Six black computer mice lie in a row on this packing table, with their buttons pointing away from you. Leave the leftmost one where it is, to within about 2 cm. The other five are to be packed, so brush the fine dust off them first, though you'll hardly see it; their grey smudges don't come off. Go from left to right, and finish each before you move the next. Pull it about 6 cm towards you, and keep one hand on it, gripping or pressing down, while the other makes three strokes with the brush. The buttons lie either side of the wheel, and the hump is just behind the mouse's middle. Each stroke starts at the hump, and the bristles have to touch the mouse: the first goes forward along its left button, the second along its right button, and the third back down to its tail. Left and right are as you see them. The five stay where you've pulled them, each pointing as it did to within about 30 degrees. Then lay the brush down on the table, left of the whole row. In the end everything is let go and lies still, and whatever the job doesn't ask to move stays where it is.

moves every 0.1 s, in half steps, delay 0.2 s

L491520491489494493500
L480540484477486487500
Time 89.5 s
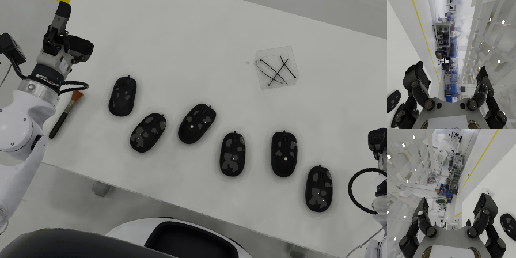C571 R586700327506497600522597501113e562700187 L441697376536497593497400499112e391697242

L472558473466480480500
L468564467460478475500
L465570465458476474500
L463568466460476473500
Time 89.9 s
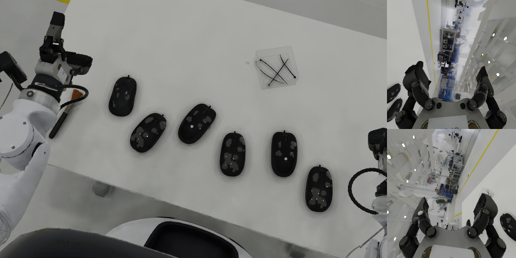C571 R586700327506497600522597501113e562700187 L438704373527510596488402513112e394698238

L465568465460476473460
L463570466458474474460
L463568466458474474460
L465564470460474473460
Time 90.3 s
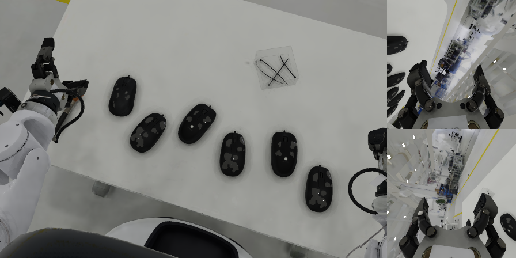C571 R586700327506497600522597501113e562700187 L430720366515536592465415539100e401701230

L465562472462474475470
L465564472460476473485
L465568470460476473500
L463564472460474475500
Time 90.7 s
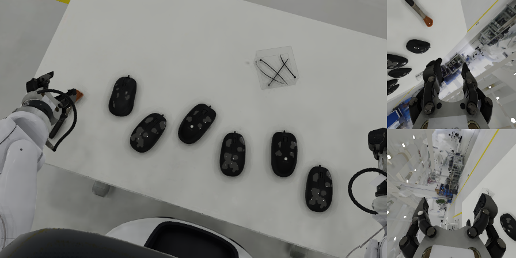C571 R586700327506497600522597501113e562700187 L423735358508561579443438554042e413703229

L465568472458474474500e519504544
L466564475460472473500e499502549
L462562475461476479500
L467558477465478478500
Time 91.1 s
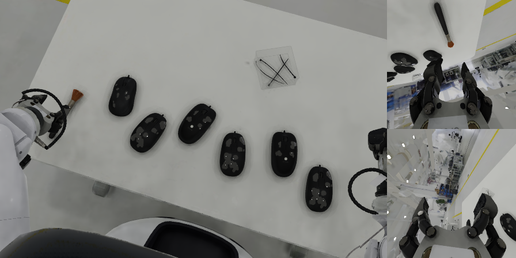C571 R586700327506497600522597501113e562700187 L417750351511582557424470557039e422704236

L476542485475484481500e477498537
L484530491481488487500e461498523
L485516492489496497500
L496506499
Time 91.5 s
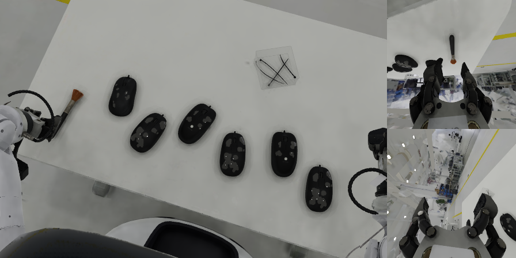C571 R586700327506497600522597501113e562700187 L410763345518592536412498548039e420704246

hold
hold
hold
hold
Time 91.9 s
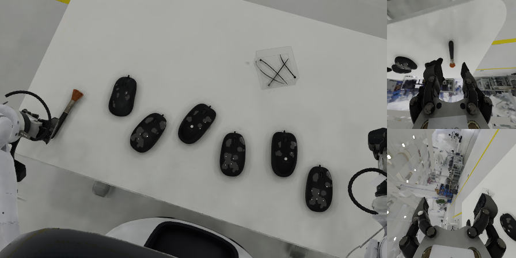C571 R586700327506497600522597501113e562700187 L409764344518593533412500547039e418704247

hold
L501524497
L501544497
L501546491
L500536494498498501500e472498492
L499532496e470498493
L496530495
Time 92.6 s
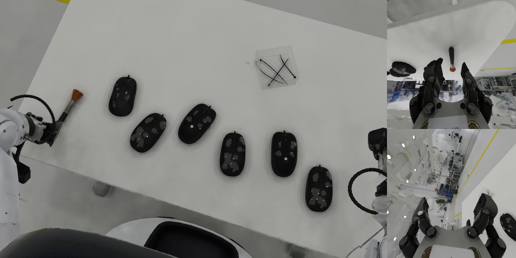C571 R586700327506497600522597501113e562700187 L410771345518592534412500547039e416704247

L499524496
L499514498
L500510500
L501512502
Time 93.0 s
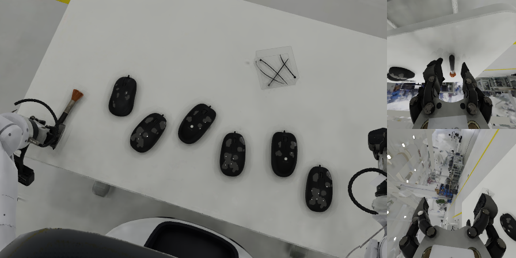C571 R586700327506497600522597501113e562700187 L410776344518593533412500547039e413703247

L501514504e485498501
L501510502e484498501
L498508501
L499512498
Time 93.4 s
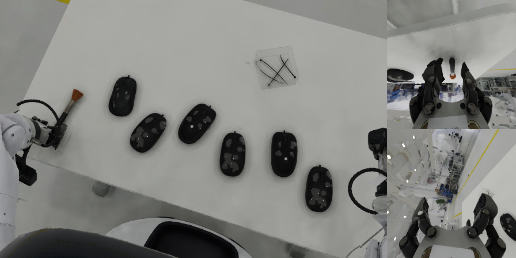C571 R586700327506497600522597501113e562700187 L410778345518593533411500547039e411703247

L499508498500500500461
L500502500500500500461
L498500501500500500475
L498500501500500500489
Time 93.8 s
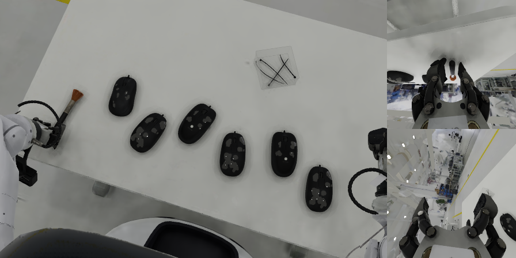C571 R586700327506497600522597501113e562700187 L410780345518593533412500547019e410703248

L500500500500500500489
L500500500500498500489
hold
hold
hold
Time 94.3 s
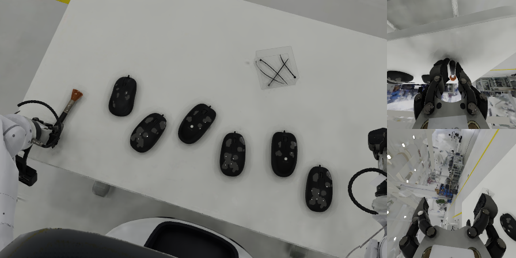C571 R586700327506497600522597501113e562700187 L410780345518593533412500547012e410703248

hold
R497494499499496496460 L506466500500502500490
R497488497499490490460 L513430500500504500490
R494484496499486484460 L525418504506528498490
R492482494498484482460 L532426502509552495490
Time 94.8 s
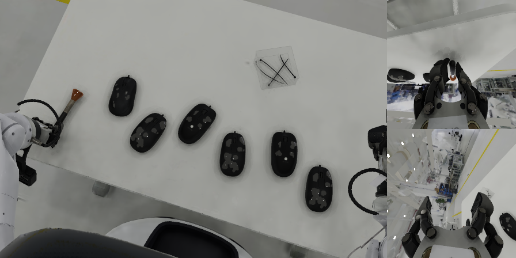C571 R585700327503498600524597501091e563700187 L411775345518593532412501547012e410703247

R484488495498482482469 L534436499509558497490e423482504
R482492496498482482485 L536442501512556498490e412476508
R475502494498482482500 L540452495515558501490
R472506492498482482500 L549454494516558499490
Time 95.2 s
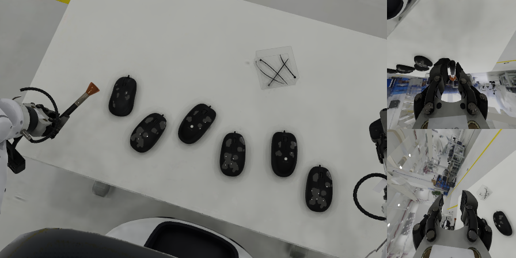C571 R582697326491499600535593504040e569697186 L419760345533590529433500575012e402701248

R468514492496482482500 L558456496518558496490e378432532
R466518492496482482500 L550462492520558502490e380416544
R461522492496480482500 L551468487522556501490
R460526492498482482500 L558468491523556501490
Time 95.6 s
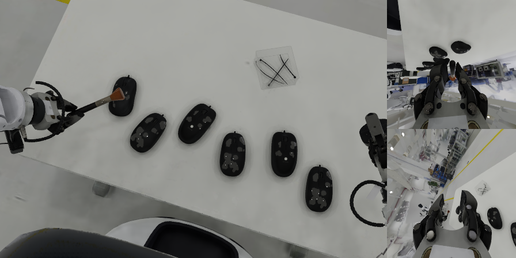C571 R576698324478503597546588508039e573694185 L432750345548584525469490595012e384692253

R458528493498482482500 L565468493525556498490e462444551
R453532492496482482500 L566468495528554497490e475450551
R453532492496482482500 L566472495531552498490
R451534493496482482500 L567474492531552498490
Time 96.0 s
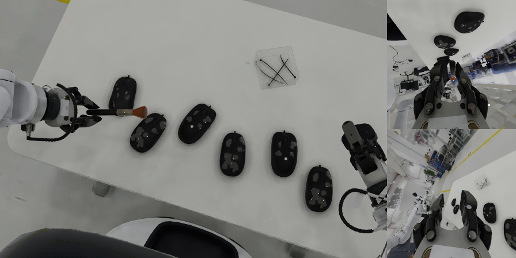C571 R568703323467507594555583513039e576692185 L443744344557580519503475597012e373681261

R454536494499484484500 L570476494532550496490
R453536492499484484500 L568478494534548495490e502466550
R454536494497484484500 L567482492534548495490e507472546
R452534495497482486500 L563484494535548497490
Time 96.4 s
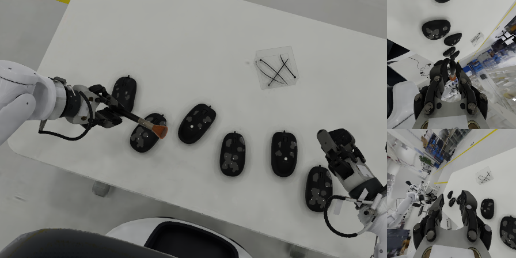C571 R557711321456515589564574520039e577692187 L460738342567573514539450577012e372674270

R454536494497484486500 L565484493536546494490
R454538496497484484500 L567486492538544494490
R453536497497484486500 L563490492538544494490
R453534497499484485500 L562490490540544493490
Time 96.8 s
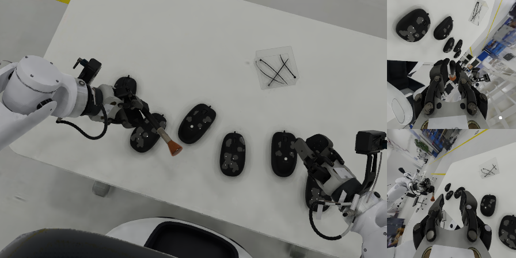C571 R548718320448522582569567526039e578692190 L473734341573567509558431543012e375672278

R453536497499484485500 L560494490542540492490
R453536497497484486500 L559496487540540493490
R453536499497484484500 L554498486540540493490
R451534499497484484500 L553498489544538492490
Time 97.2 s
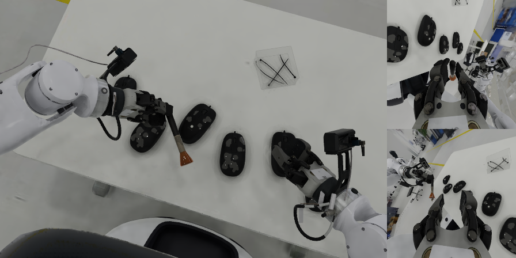C571 R538726319442529576573559533039e577693193 L486732339579561505561421500012e381673282

R452534501499482484500 L549502488544536492490
R452534501499482484500 L546504487544536492490
R454532503497482484500 L542504488546536493490
R454530503497480484500 L542506488546534493490
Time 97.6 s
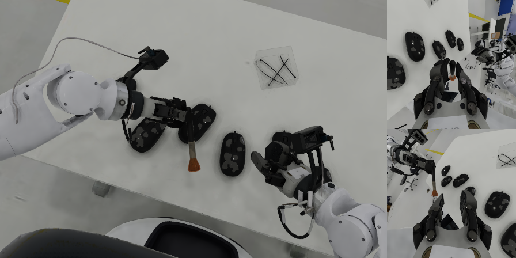C571 R529734319437538568575551541039e576695198 L497732336584555501550425457012e386675286

R458528508499482484500 L540506487546532491490
R461526509499482484500 L537508485546532491490
R465520508499480484500 L529510486544530492490
R470516510498482482500 L525510487542528492490
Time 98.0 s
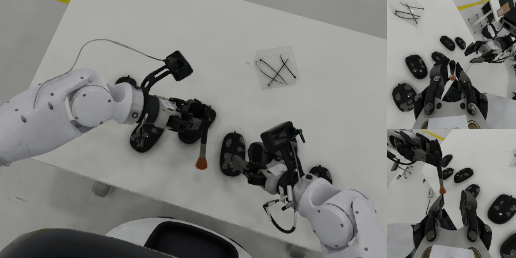C571 R520740319434548558575543550039e574696205 L505733334587550498530444423012e391676288

R475512513499484484500 L518510490530520496490
R477508512499484485500 L512508492520512497490
R484504509500488487500 L505504496512506498490e506510494
R491500509499490492500
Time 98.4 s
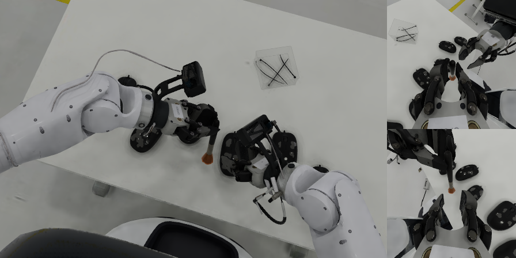C571 R515744320433557549573534559039e573696213 L510734331589546496513466407012e395678289

R496500506499494496500
L497504499
L497504499
hold
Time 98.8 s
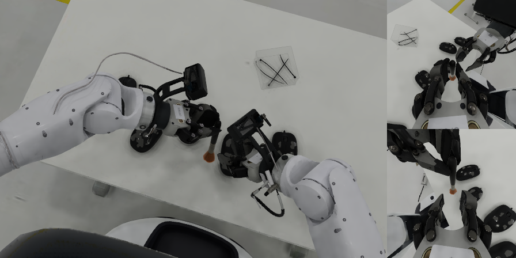C571 R513744322434560545571531563039e572695217 L510734331589546496511470405012e395679288

hold
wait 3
R489502510
R479504520501500497500
R476504523
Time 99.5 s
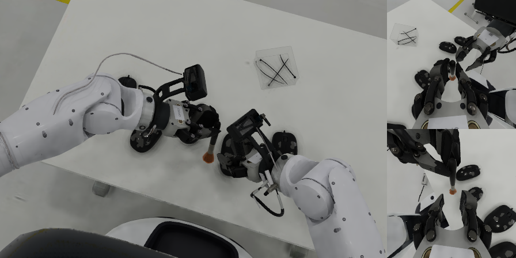C571 R513745322434560544571531563039e572695218 L510735331589546496511469405012e395679288

R485500513
R491502511
R492502513502500499500
R490502514
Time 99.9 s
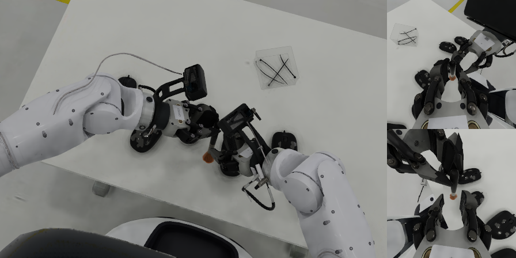C571 R509745325434561545571530564039e569696221 L510735331589546496511470405012e395679288

R489502512
R492502507
R492500509
R493502511
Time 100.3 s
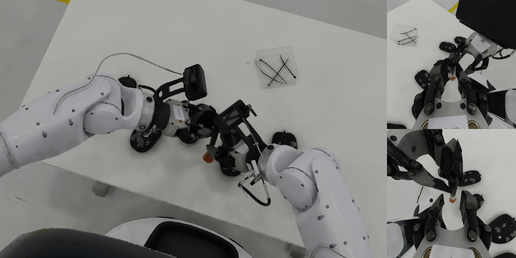C571 R507746327434560545571530564039e567696223 L510735331589546496511470405012e395679288

R494500508
R497500503502502499461
R501500502502502499461
R499500498500500500476
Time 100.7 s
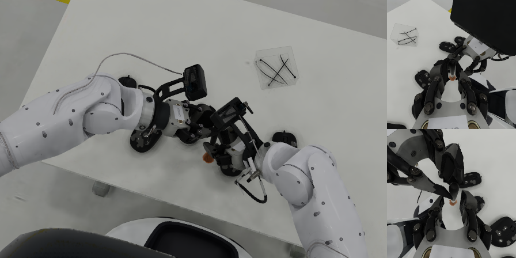C571 R506746329434560545571530564032e566696224 L510735331589546496511470405012e395679288

R499498498500498500487
R499498498500498500487
R497498499500500500487
hold
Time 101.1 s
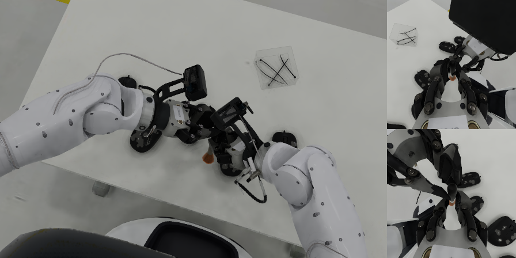C571 R506746329435561546572529564014e566696224 L510735331589546495511469405012e395679288

hold
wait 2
L501500502500500500527
L501500502500500500527
L501500502500500500520
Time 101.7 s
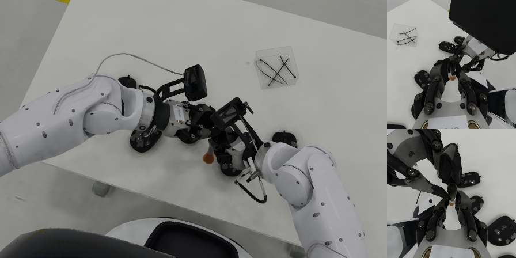C571 R506746329435561546572529563014e566696224 L510735331589546495511469405015e395679288

R504504501 L503496497
R504504501 L501498497
R505504503
R505502503
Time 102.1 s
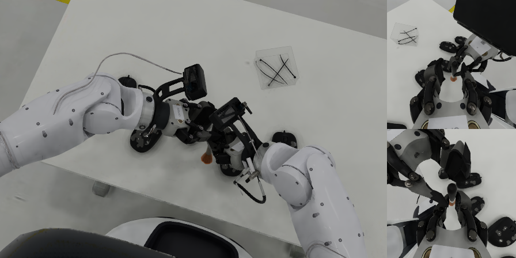C571 R505745329434560545571529564014e566696224 L510735331589546496512469405037e395679288

R509498495 L478496499
R515496487 L457494497
R516496492498504507490 L447502499504486501500
R511496503496508512490 L449510498508474504500
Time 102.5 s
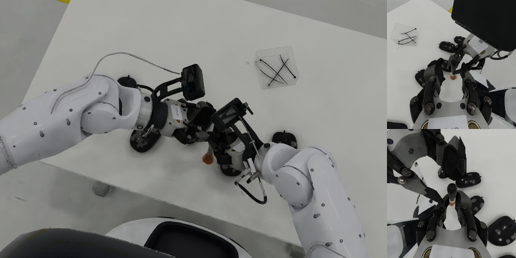C571 R506746328435560546571529564014e567696224 L508734331589546495511470405037e393678287

R494492513495512516490 L426532487511466507540
R477490518494514521490 L401546489515460506540
R456488521495514523490 L390564486513462508529
R448490522494514521490 L392570487511464507511
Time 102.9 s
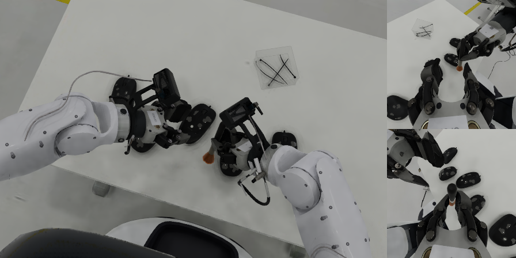C571 R508744329433557548572536559014e567696222 L498735333587547515528477407050e382676281

R439492518494512521490 L399574494511462507500
R438494516494512521490 L402582497511460509500
R444502510492512522490 L423576503511462507500
R449508506494512521490 L439574508511462507500
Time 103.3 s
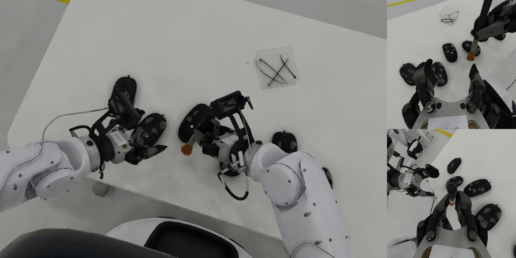C571 R496742333430547553571550549014e559699224 L474749334574547548558490419080e372675269

R467512503494510515490 L470550510510470505500
R480512498495508510490 L491534505505478503500
R494506500498504507490 L501514504503490501500
R497504497 L501508497
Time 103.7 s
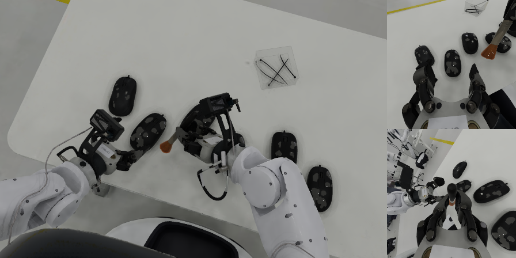C571 R488743335429541557568560543014e553701224 L463760337559545567576499434080e374680264

L497504499e501506491
L497504499e501506491
L497504497
L499502498
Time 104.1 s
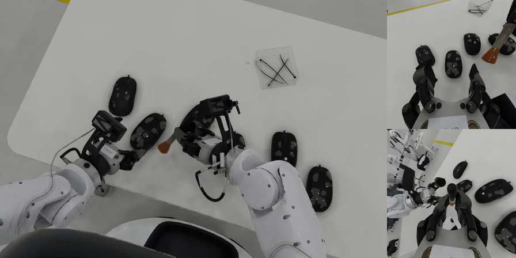C571 R487744334429540557567562541014e552701223 L464761338556544570578500438080e376682262

L499500498
hold
hold
hold
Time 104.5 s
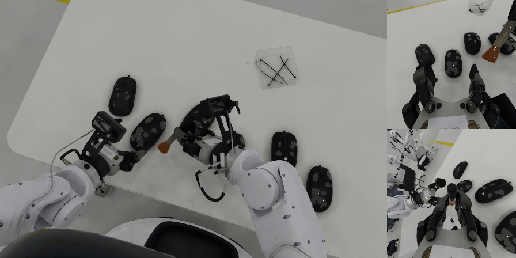C571 R487744334428540558567562541014e552701223 L464762337556545570578500438080e376683262

hold
hold
L504516501499498498500
L507532502500496500500
L508546506
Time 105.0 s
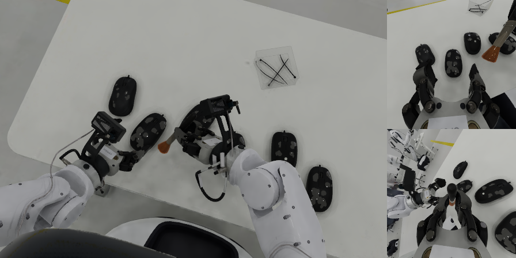C571 R487744334428540558567562541014e552701223 L464762337556544570579500438080e376683261

L512548511500496500500
L511540513
L513530513
L508518512
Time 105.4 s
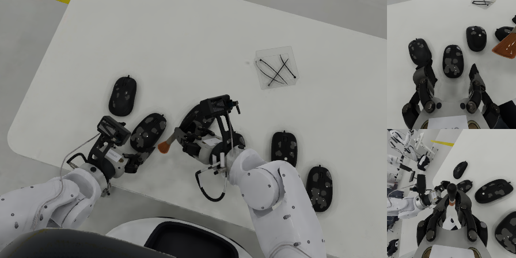C571 R487744334428540558567562541014e552701223 L465770338554545572580500440080e381688261

L505510509
L504504505502500499460
L503500501502500499460
L503500501500502500460
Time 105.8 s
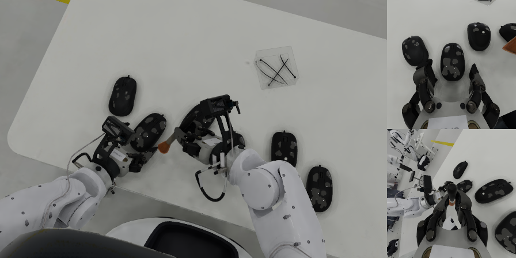C571 R487744334428540558567562541014e552701223 L466775340553545572580500440074e386691262

L501500502500500500460
L499500503502500499460
L499500503502500499460
R482504497501498497490 L497500491
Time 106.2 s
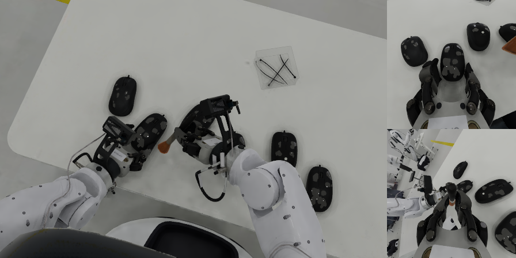C571 R487744334428540558567562541014e552701223 L467775340554545572580500440057e386691262

R464508493 L494500481
R442518490503494495490 L487502462
R433524489503492495490 L482502451
R434526497503490495490 L482504445
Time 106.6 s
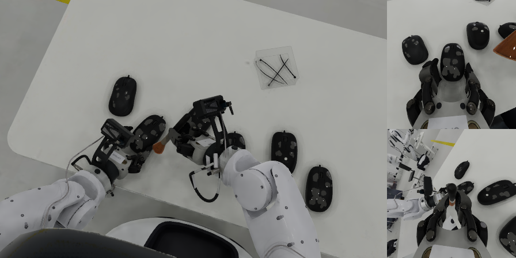C571 R483745334428540557567560542014e549702224 L466775338554544572580500440057e385690260

R440526503504492494490 L480504446
R458522508503494495490 L486504458
R468518504 L488504470
R487510506 L492504484
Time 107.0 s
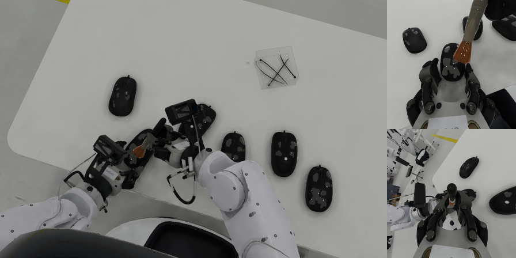C571 R472750334427541555567557547014e544701227 L463775329554543572580500440057e381689257

R494504500 L495504491
L498504494
L498504494
L498504494
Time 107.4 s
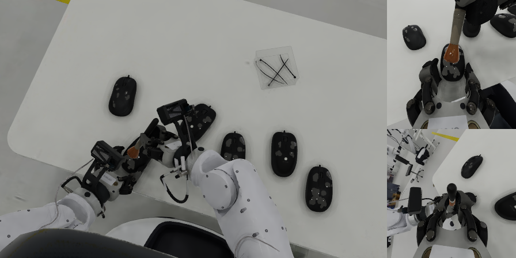C571 R468752334426541554567557548014e541700230 L461775326554543572580500440057e380688255

L499502496
L499502496
L499502496
L499502498
hold
R501520504497510505490
R502540506495520510490
R503536508496516506490
R506516517499508498490
R515516533499508492490
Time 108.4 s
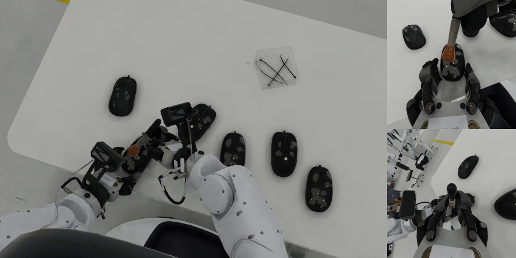C571 R468756336429539559568560542014e539700230 L461775326554543572580500440057e380688255

R523522543501512489490
R527526544501512489490
R528530539499510490490
R520496508496504495490
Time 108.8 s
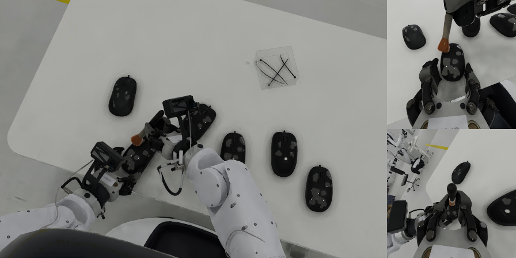C571 R471757343435540565573556538014e537699234 L461775326554543572580500440057e380688255

R507462477496496501490
R491462448499490509490
R483484436497488511490
R479498431496486512490
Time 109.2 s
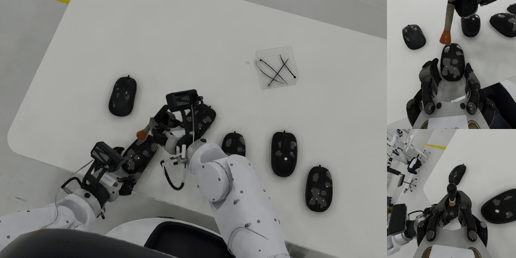C571 R473754343436542564574555537014e538699233 L461775326554543572580500440057e380688255

R487516460498492507490
R497534484
R511530501499502498490
R520512510499504496490
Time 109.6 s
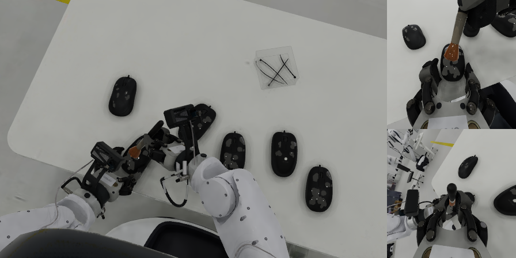C571 R470755334430538560568560542014e541702227 L461775326554543572580500440057e380688255

R535516518499508492490
R549522526501512489490
R550532530500512487490
R547536533500512487490
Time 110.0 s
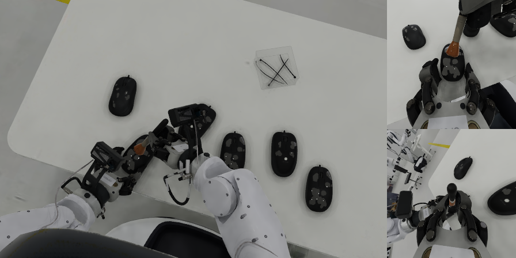C571 R473756337433539563571558540014e540701228 L461775326554543572580500440057e380688255

R515500512496504495490
R484458489495496504490
R456454470499488511490
R449478460497486511490
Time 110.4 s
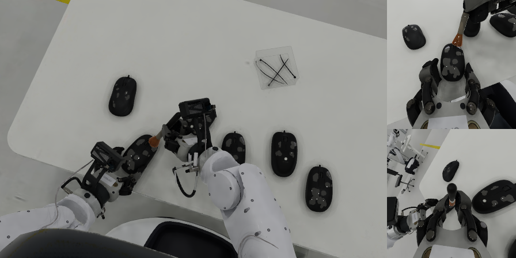C571 R479758341438543566576554535014e541700230 L461775326554543572580500440057e380688255

R454498458495488510490
R473514477498494507490
R489532491
R491528486499496503490
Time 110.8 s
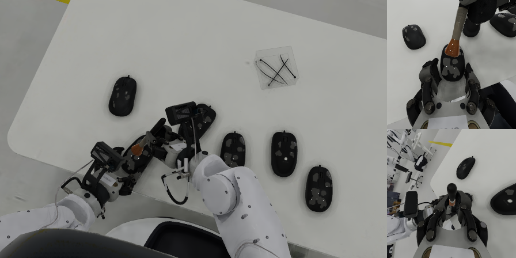C571 R471753335431540560570560540014e541701227 L461775326554543572580500440057e380688255

R485510480497492505490
R482516470494488506490
R481522468494486508490
R484528472494488506490
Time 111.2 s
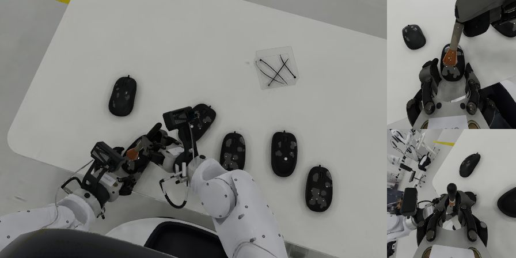C571 R468756333427536557565563543014e539701229 L461775326554543572580500440057e380688255

R488530477493490504490
R498490488497498499490
R509448501499508492490
R507452502503506497490
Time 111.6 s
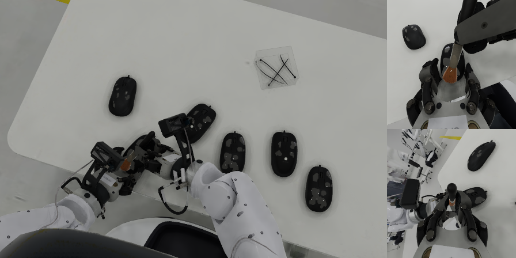C571 R464758328420533550557567547014e538700231 L461775326554543572580500440057e380688255

R499478498
R503504495
hold
hold
